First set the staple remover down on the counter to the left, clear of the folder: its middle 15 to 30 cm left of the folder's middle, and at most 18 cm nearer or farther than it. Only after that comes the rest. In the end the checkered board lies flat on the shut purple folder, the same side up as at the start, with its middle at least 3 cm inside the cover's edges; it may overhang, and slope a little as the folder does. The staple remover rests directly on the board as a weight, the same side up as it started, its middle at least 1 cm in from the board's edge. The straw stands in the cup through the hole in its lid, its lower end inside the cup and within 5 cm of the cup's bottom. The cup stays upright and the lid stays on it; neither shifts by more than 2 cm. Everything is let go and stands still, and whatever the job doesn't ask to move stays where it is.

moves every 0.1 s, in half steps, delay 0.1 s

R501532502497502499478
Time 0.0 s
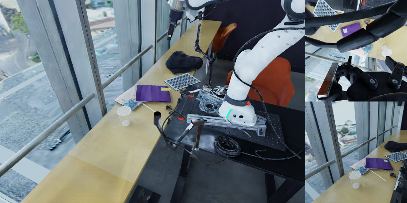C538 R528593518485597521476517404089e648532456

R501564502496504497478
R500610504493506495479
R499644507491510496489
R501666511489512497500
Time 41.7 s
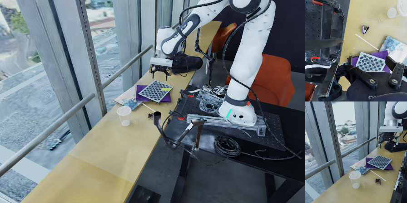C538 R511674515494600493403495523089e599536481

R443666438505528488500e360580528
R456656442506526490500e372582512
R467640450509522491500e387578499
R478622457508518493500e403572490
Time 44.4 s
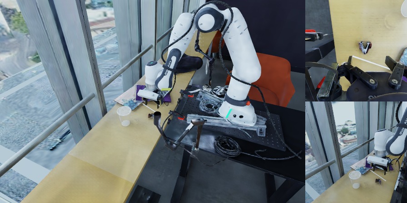C538 R502712499500600500409500542087e567557483

R500584484500516500480
R497598486499514498489
R490590494497510499500
R484576500
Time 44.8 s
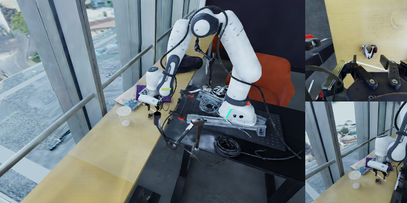C538 R504724496501600500412501548067e562563483

R481558504
R483546503
R485530502
R488516502
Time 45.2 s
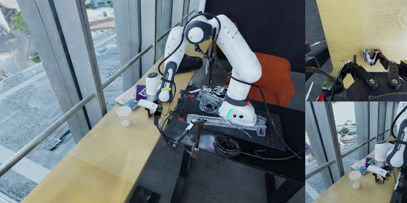C538 R503732496501600500412501548067e558569484

R488508502
R489502501
R489500501
R491502500
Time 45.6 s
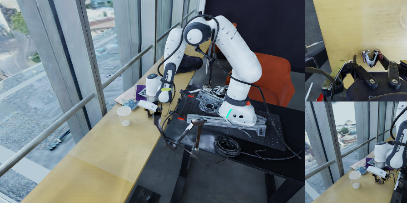C538 R503733496501600500412500548067e557571484

R493502499
R493502499
R493502499
R493502499
R493502499
R495502498
R496502497
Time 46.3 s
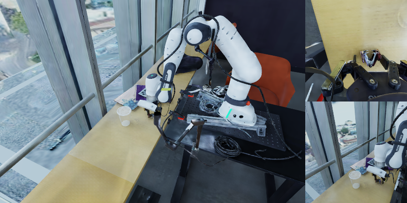C538 R502733497500600500413500550067e557571484

hold
hold
hold
R500500496
hold
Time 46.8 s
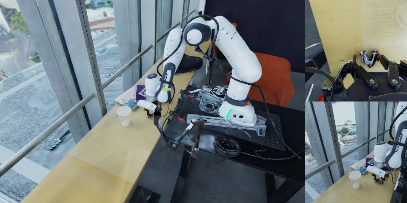C538 R502733497500600500414500550067e557571484

hold
hold
hold
hold
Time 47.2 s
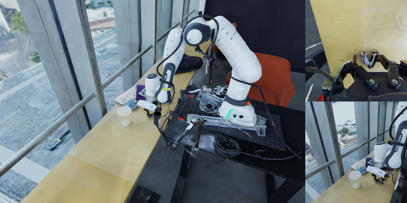C538 R501733496500600500413500550067e557571484

hold
R503500501500500500460
R503500501500500500460
R501500502500500500460
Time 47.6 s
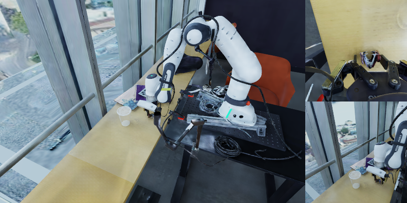C538 R502733496500600500413500550055e557571484

R501500502500500500460
R501500502500500500460
R503500501500500500463
R503500501500500500472
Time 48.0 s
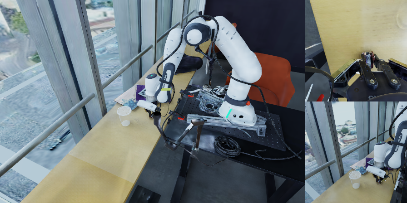C538 R501733496500600500413500549029e557571484

R503500501500500500472
R503500501500500500472
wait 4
R503468501
R504436500
R506392515500494500490
R511352528500490500490
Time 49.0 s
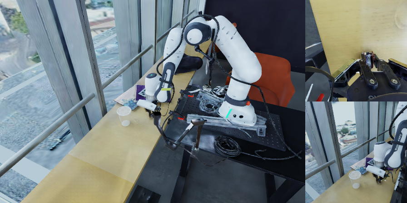C538 R501731497500600500413500549029e558569484

R523366574501474502490
R536394613502462503490
R546436644502452503490
R549468658502446503490
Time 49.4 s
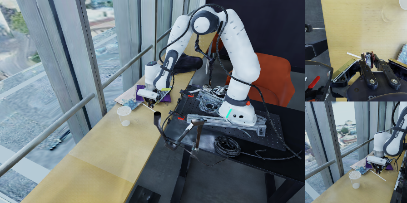C538 R501715509498600500407498538029e567559489

R544486656503444505490
R533490653503444505490
R519492652504442507490
R510496653503442505490
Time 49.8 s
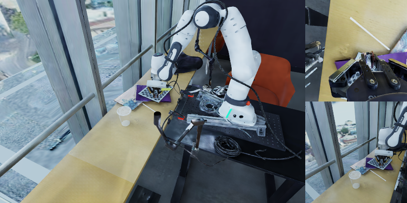C538 R510712538495600500400495507029e577559505

R507500656501442506490
R506504657501442506490
R503512645501448506490
R501518632503454505490
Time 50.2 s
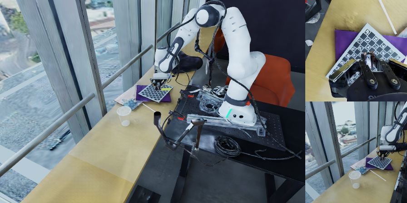C538 R514711562492600499403492479029e584563517

R493544586502468503490
R485564547501478502490
R479568516502488499490
R476560502502492499490
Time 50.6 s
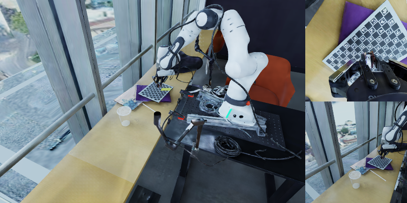C538 R516716573491600498406491467029e587570525

R479548503
R481536506
R482522508505498502490
R483512510507498501490
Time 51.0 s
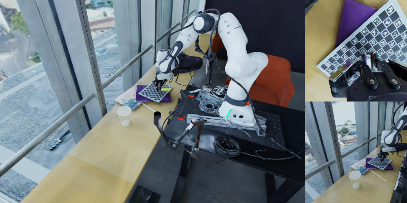C538 R515724572492600495406491466029e585576527

R483506510507498501490
R484502509507498501490
R486502508507498501490
R488502507507498501490
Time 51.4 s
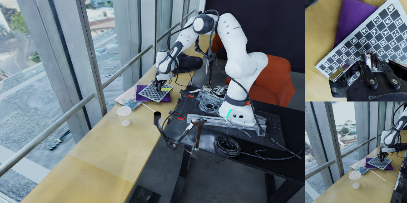C538 R515724572491600495406490466029e585577528

R488502507507498501490
R488502507507498501490
R488502507507498501490
R488502507507498501490
R490504506505498502490
R494504506
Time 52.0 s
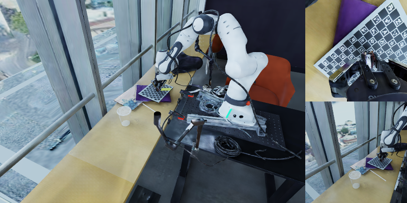C538 R513724572491600497407491464028e585577527

R498504505
R501502506
R501502506
R502502503
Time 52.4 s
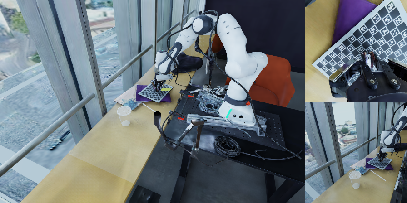C538 R513724573491600497407491464028e584577527

hold
hold
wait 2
R500500500502502499536
R500500500502502499536
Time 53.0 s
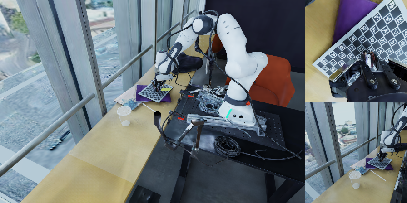C538 R513725573491600498407491464029e584577527

R500500500500502500536
R500498500500500500529
R500498500500500500520
R502498499500500500512
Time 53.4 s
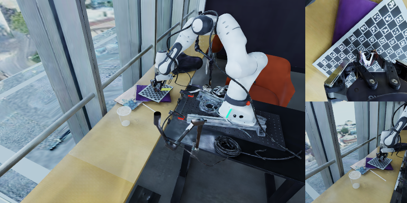C538 R513725573491600499407491465062e584577527

hold
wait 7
R502464499
R502430499
R490396466494492494500
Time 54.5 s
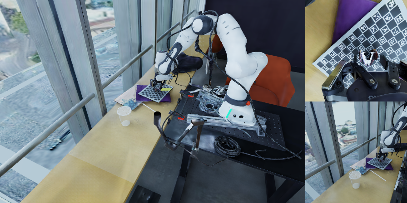C538 R512723574490600499407491465065e584575526

R482376430488482486500
R469400375478468478500
R460434342473458472500
R453470322471450468500
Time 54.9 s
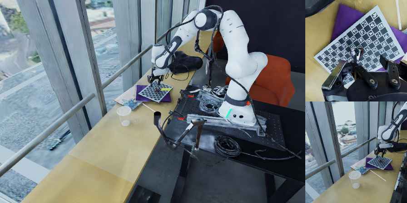C538 R506709562498600493411495455065e583569521

R448492321468446467500
R443518337470452471500
R440540355473458476500
R449566393480472484500
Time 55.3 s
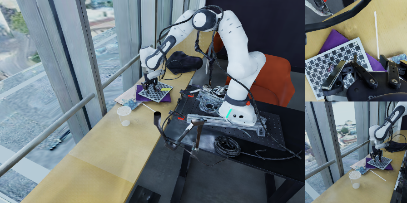C538 R499709538515598484422502437065e576570516

R460584424485484490500
R477564463488490495500
R490538490492496498500
R492512507495498498500
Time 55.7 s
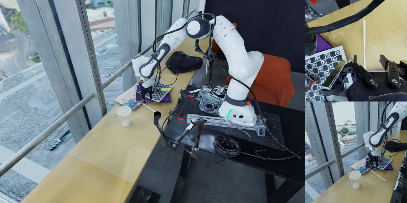C538 R494720524521596480428501431065e568579514

R494496510
R495492507
R497492504495496498500
R501494502495496498500
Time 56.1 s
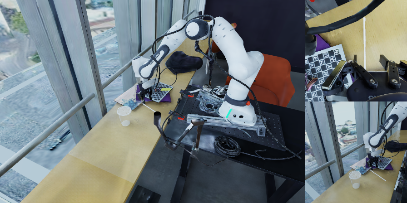C538 R493720525521596480427501431065e568581514

R500494500495496498500
R500494500495496498500
R500494500495496498500
R502494499495496498500
R502496499495496498500
R502496499495496498500
R502496499495496498500
R502496499495496498500
R502496499496498497500
R506518499495498496466
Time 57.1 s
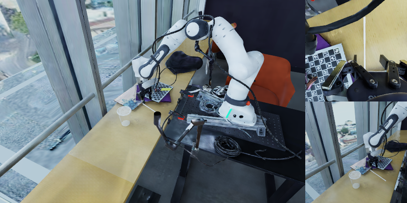C538 R493720526521596480428501431065e568581514

R509540500495498496466
R509556500496498497468
R507566501496496497477
R498558501497496499486
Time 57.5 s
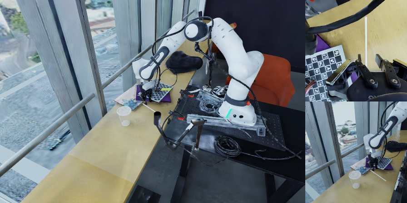C538 R495726525523595479428502431035e567584515

R489550501497498504495
R486540503
R486532503
R487522505
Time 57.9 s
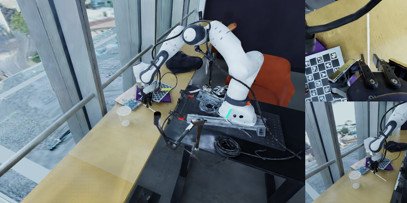C538 R496732525523595478428501431030e566589516

R489514504
R488508502
R488504502
R490504503
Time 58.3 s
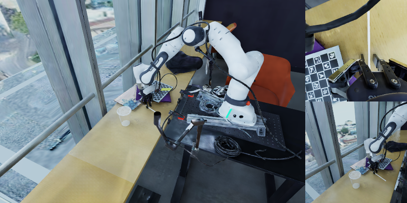C538 R495733525523595478428501431030e566590516

R490504503
R492504502
R492506502
R492506502
R492506502
R492504502
R492504502
R492504502
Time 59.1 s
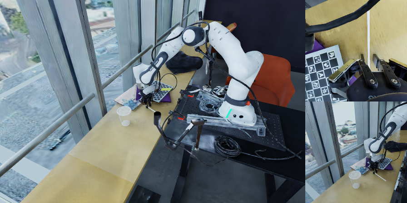C538 R495733525522595478428501431030e565590516

R494504501
R494504501
R494504501
R494504501
R494504501
R494504501
R496504500
R496504500
R497502499
hold
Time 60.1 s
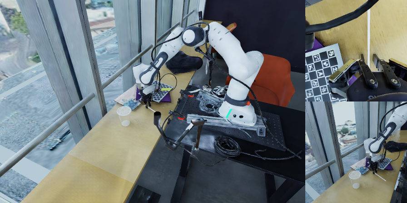C538 R494734526522595478429500430030e565591516

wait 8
R499502498500500500470
R499502498500500500470
R499502498500500500473
R502504495499500498482
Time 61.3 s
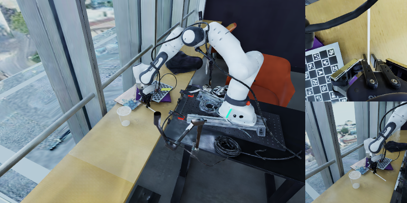C538 R494734526521595479429500430010e565591516

R502504495499500498491
R503502494
R503502494
R503502494
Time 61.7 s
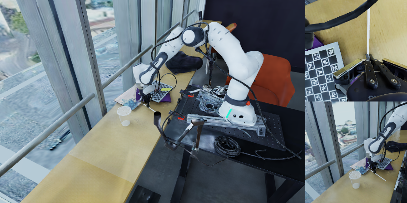C538 R494734526521595479429500430005e565590516

R504502495
R504502495
R504502495
R504502495
R504502495
R504502495
R504502495
R504502495
R504502495
R504502495
R504502495
R504502495
R504502495
R504502495
R504502495
R504502495
R504502495
R504468495
R504432495
R495380487504510503496
R488330479509520504496
R482296464518536508496
R483282450526548510496
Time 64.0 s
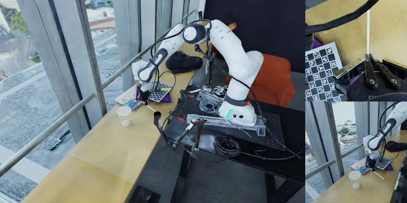C538 R489724524517596478425499434005e566584513

R483288436539552517496
R481300428548554521496
R480320424559548524496
R482336430568544524496
